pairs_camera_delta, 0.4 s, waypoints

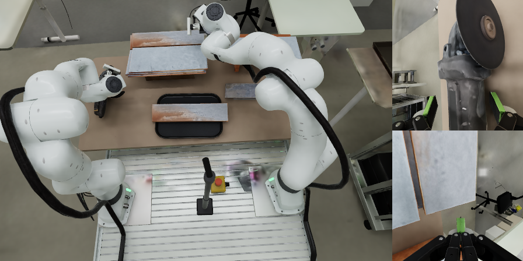R 71 -524 1233, -1 -18 98, -4 -98 -18, 0. L -512 -214 1239, -50 -7 86, 84 19 50, 88. Camera 1069, -2 -42 -91

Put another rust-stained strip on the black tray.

R: position x=+0 y=+0 z=+0 grip=-1 | L: position x=+25 y=-10 z=-63 rotation rx=-0.6 ry=+2.6 rz=-0.9
